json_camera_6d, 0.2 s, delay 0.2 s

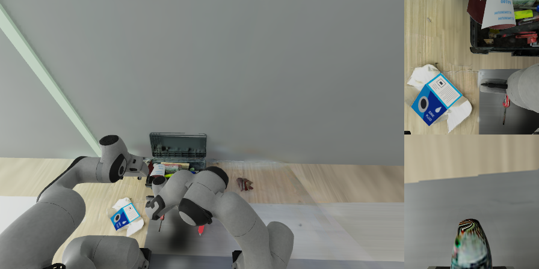R -235 471 1120, -1 80 60, 100 7 -7, 23. L -357 213 880, -1 69 73, 100 2 -1, 78. Camera 1204, 1 -66 -75
{"right": {"position": [-0.235, 0.471, 1.120], "rotation": [0.095, -0.598, 0.796, 0.995, 0.069, -0.068], "gripper": 0.023}, "left": {"position": [-0.357, 0.213, 0.880], "rotation": [0.020, -0.727, 0.687, 1.000, 0.021, -0.006], "gripper": 0.078}}

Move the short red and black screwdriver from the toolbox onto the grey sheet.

{"right": {"position": [-0.244, 0.488, 1.135], "rotation": [0.103, -0.592, 0.800, 0.994, 0.081, -0.068], "gripper": 0.020}, "left": {"position": [-0.357, 0.213, 0.880], "rotation": [0.019, -0.727, 0.687, 1.000, 0.021, -0.006], "gripper": 0.078}}
